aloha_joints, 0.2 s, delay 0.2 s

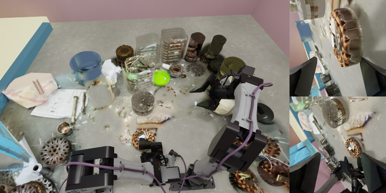R joints -31 91 86 -70 -46 18, 314 -267 235, 51 53 -67, -46 -49 -74, 75. L joints -88 102 50 -32 -60 -1, 155 -17 63, 87 -2 -49, -49 -11 -86, 81. Camera -85 -5 837, 57 -3 -82, -6 -100 0
[-1.541, 1.783, 0.870, -0.564, -1.051, -0.014, 0.94, -0.543, 1.594, 1.499, -1.230, -0.806, 0.316, 0.87]

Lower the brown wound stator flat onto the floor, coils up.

[-1.594, 1.841, 0.903, -0.765, -0.998, -0.127, 0.96, -0.543, 1.594, 1.499, -1.230, -0.806, 0.316, 0.86]
